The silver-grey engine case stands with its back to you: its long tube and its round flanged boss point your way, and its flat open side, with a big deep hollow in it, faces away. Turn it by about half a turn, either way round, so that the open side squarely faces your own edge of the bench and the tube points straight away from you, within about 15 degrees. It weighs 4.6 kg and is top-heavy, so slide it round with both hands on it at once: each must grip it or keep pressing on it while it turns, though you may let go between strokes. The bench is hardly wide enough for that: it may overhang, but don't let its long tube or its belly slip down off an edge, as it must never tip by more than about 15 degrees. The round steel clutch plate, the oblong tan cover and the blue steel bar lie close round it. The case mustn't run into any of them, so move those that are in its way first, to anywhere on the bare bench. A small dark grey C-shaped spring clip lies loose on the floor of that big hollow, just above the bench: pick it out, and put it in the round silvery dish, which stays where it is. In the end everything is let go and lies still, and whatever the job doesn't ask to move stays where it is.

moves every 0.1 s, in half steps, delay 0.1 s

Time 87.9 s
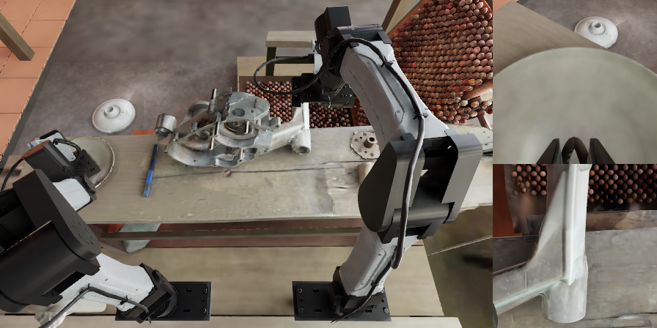C562 R540634364499595533600501501087 L383660338450558564578500562016

L490512513499506498500
L492512512499506498500
L490514513496504498500
L492512512
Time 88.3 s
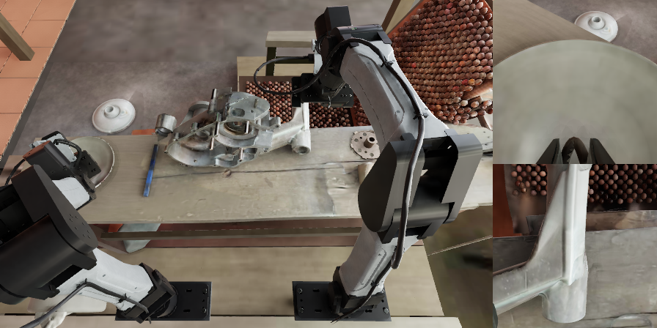C562 R540634364499595533600501501087 L382663338451560563579500562016

L492510512
L493508508
L493506508
L492504509
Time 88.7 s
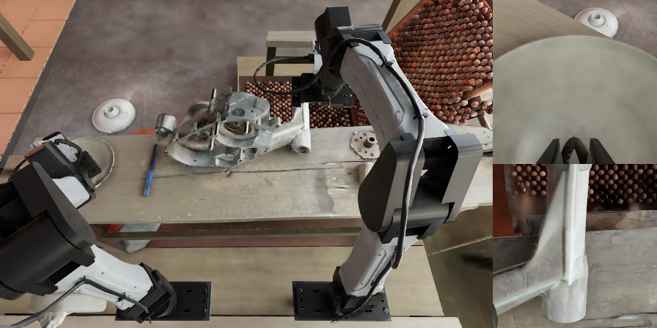C562 R540634364499595533600501501087 L382664338451561562579500562016

L493504511
L493504511
L493500508
L497498505
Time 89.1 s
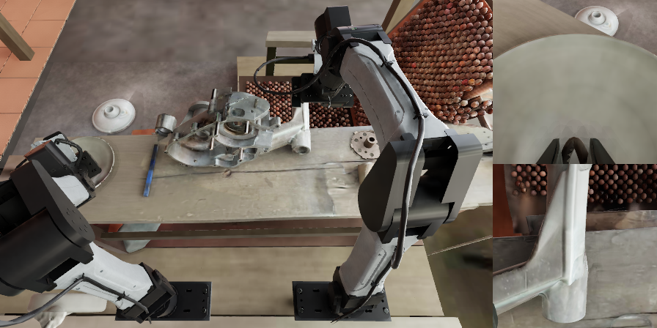C562 R540634364499595533600501501087 L382665339452562562579500561016

L498496504
hold
hold
hold
